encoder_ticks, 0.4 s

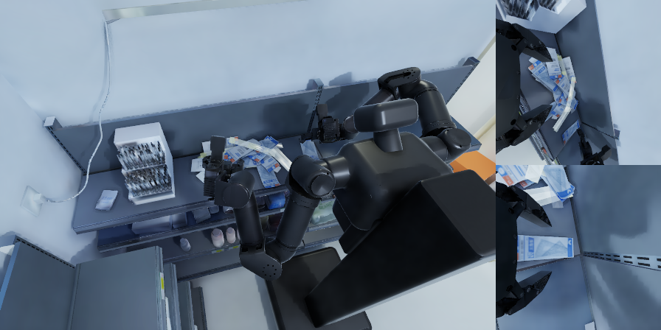R joints 77 -160 -56 -127 -149 -38 -74, 414 -18 64, 48 -9 -87, -19 -98 0, 103. L joints 26 24 75 -153 7 74 -86, 267 445 237, 76 -28 -58, -36 -93 -2, 103. Camera -367 512 1027, 59 -14 -80, -23 -97 0
2929,225,1406,606,355,1618,1210,103,2342,2322,2906,313,2132,2885,1075,103

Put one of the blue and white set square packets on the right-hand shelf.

2940,218,1414,614,364,1611,1213,86,2342,2322,2906,313,2132,2885,1075,103
